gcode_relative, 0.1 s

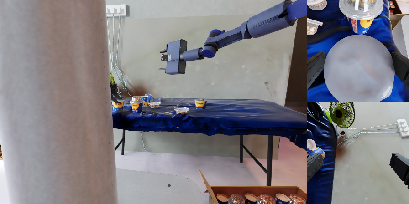R 469 -84 271, 68 73 -6, 13 -4 99, 82. L 408 141 67, 6 -70 -71, -99 -10 1, 71. Camera -411 -202 217, 97 18 -18, 18 -98 0

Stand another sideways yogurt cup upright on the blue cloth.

T1 G91 G1 X0.0 Y0.0 Z0.0 A0.0 B0.0 C0.0 S82.0
T2 G91 G1 X-0.2 Y0.5 Z-1.5 A0.0 B0.0 C0.0 S67.4
